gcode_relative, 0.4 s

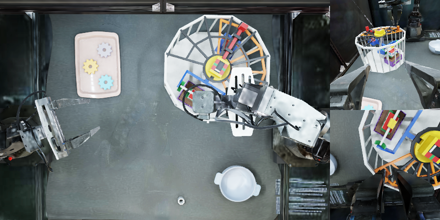R 116 -178 232, 0 3 -100, 100 1 0, 11. L 80 180 251, 29 -95 -13, -95 -28 -10, 62. Camera 113 0 897, -3 -1 -100, 0 -100 1

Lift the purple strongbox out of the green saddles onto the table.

T1 G91 G1 X11.6 Y32.6 Z0.7 A-0.5 B-0.1 C-14.7 S11.4
